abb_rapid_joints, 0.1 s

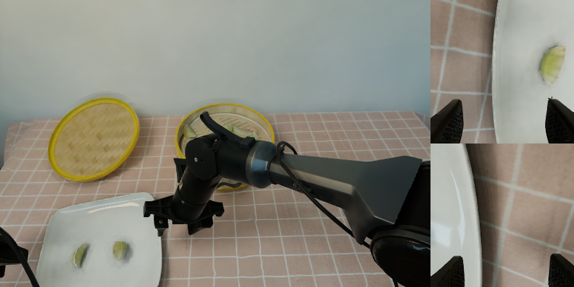R joints 49 129 -101 20 53 28, 284 123 55, -6 37 -93, 18 -91 -37, 54. L joints 54 95 -46 -34 63 58, 213 405 78, 23 -41 -88, 21 -87 45, 54. Camera 39 31 547, 69 2 -72, -1 -100 -3
T_ROB_R: MoveAbsJ [49.1,128.9,-100.7,19.8,52.9,27.6], vmax, fine, tool0;
T_ROB_R: g_MoveTo 54.4;
T_ROB_L: MoveAbsJ [53.6,95.3,-46.1,-34.1,63.0,57.5], vmax, fine, tool0;
T_ROB_L: g_MoveTo 53.7;

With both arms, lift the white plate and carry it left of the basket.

T_ROB_R: MoveAbsJ [49.6,126.9,-101.5,21.2,53.0,27.0], vmax, fine, tool0;
T_ROB_R: g_MoveTo 55.2;
T_ROB_L: MoveAbsJ [54.1,94.2,-46.7,-33.3,63.2,57.3], vmax, fine, tool0;
T_ROB_L: g_MoveTo 54.7;
